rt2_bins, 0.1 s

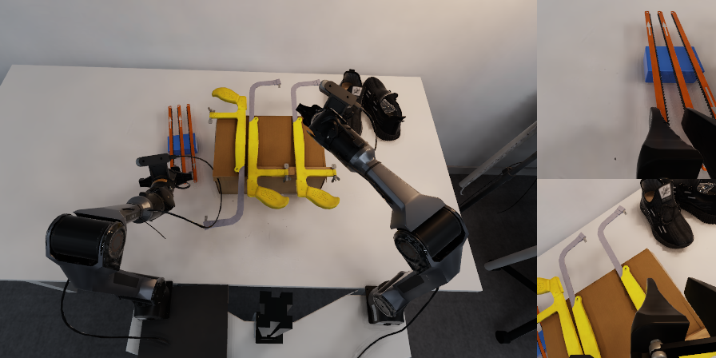R 407 -126 244, 66 -12 -74, -44 -86 -26, 35. L 348 304 66, 76 16 -62, 19 -98 -1, 27. Camera -105 16 886, 46 -1 -89, 2 -100 2

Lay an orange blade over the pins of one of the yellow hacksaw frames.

0 128 128 128 128 128 128 168 129 128 124 128 127 128 188
